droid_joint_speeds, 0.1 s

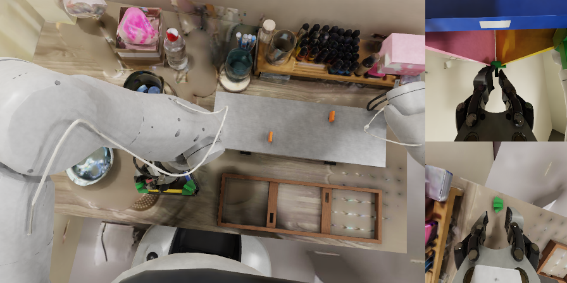R joints 8 -54 -49 -56 100 48 -14, 535 -482 64, 21 -46 -87, -91 -41 0, 38. L joints -34 -92 59 -103 -48 9 -66, 219 192 159, -42 48 -77, -78 -62 3, 7. Camera 223 24 913, 17 3 -99, 18 -98 0

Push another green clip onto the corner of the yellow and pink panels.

[-0.20, -0.12, -0.05, 0.34, -0.10, -0.12, 0.25, 0.68, 0.00, 0.00, 0.00, 0.00, 0.00, 0.00, -0.01, 1.00]
